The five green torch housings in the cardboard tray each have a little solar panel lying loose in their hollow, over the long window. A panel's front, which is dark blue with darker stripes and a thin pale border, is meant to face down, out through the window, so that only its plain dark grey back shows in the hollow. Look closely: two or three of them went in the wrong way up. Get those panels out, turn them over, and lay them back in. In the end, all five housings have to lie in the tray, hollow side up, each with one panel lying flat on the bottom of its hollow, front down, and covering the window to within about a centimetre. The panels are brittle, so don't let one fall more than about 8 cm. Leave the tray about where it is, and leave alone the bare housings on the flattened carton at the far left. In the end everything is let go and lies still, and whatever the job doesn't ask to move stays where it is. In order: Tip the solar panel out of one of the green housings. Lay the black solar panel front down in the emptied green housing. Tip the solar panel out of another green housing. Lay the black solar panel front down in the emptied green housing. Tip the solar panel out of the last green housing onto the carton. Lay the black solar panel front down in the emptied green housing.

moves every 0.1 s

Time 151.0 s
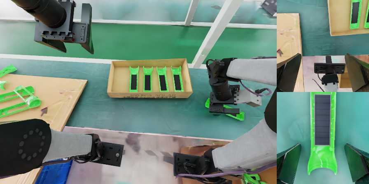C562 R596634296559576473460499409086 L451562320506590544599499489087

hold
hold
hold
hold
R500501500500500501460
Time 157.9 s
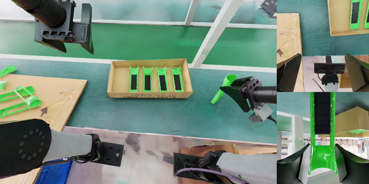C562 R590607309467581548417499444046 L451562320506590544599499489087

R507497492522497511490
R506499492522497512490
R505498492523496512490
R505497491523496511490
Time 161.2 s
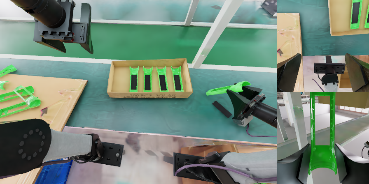C562 R592604307448535578417501444046 L449562319504590544600499492087

R492483505502498492490 L459500490500483500500
R491484503499496491490 L457500487500482500500
R489490501493492490490 L459500485500483500500
R487494499487488489490 L460499485500483500500
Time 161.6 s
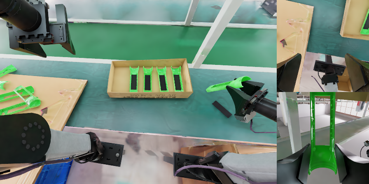C562 R588598308447538576420507440046 L434562317495590543599499513087

R487495499484485485490 L460499484501483500500
R486496497483483482490 L460498485501483500500
R485498494483482481490 L474498490501489500500
R486499493482482481490 L489498495501495500500
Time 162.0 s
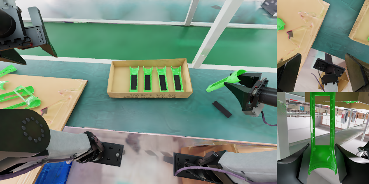C562 R584594310443554562432511427046 L422562312488590542595499530087

R487500491483482480490 L499498500
R488500491483482480490
R489500490484482479490
R490500490485482478490
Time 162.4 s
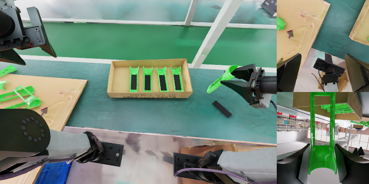C562 R578592311444570545448512416046 L422562312487590542595499531087

R491500490486482477490
R493500490486483477490
R493499490488483476490
R494499491489483475490
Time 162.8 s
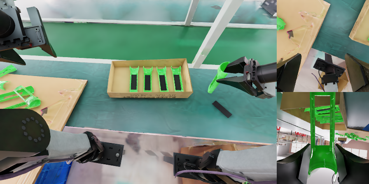C562 R574590311451581531463513408046 L422562312487590542595499531087

R494499491490483474490
R495497492492483474490
R495496493494483473490
R496496494495483473490
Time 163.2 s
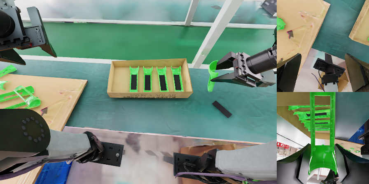C562 R567589311463591518483513402046 L422562312487590542595499531087

R495495495496483472490
R496495496498483472490
R495494498499484472490
R495493499501484472490
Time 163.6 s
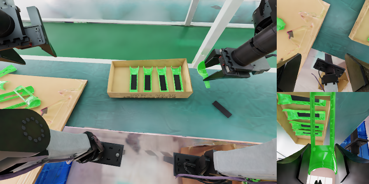C562 R558587312480597512508513401046 L422562312487590542595499530087

R494492502503485472490
R493492503505485472490
R491492505507486472490
R490491508509486472490
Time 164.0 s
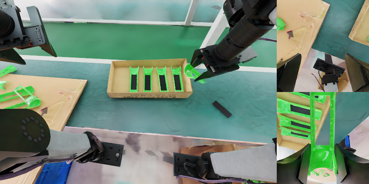C562 R547585310496599512531513406046 L422562312488590542595499530087

R487490513511487473490
R485489518514487474490
R483490522516487476490
R481491526518486477490
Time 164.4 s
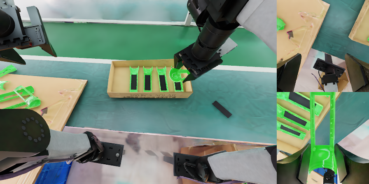C562 R537585309508598517550511414046 L422562312488590542595499530087

R478493529519486479490
R476494533520486481490
R486495532517491484490
R485498535517491485490
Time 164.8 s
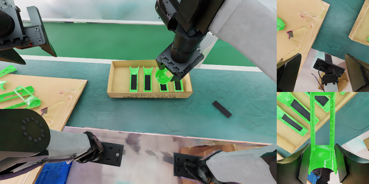C562 R524584311514594532567515427046 L422562312488590542595499530087

R480501536517490485490
R482502536516491486490
R475504535516488487490
R474504537517487487490
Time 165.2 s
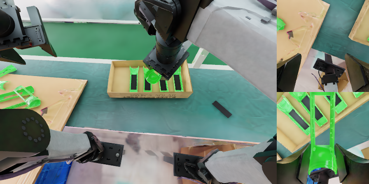C562 R515585314514590542576517438046 L422562312488590542595499530087

R476504536517488487490
R472507536517487488490
R470509537517487488490
R472511536516488488490
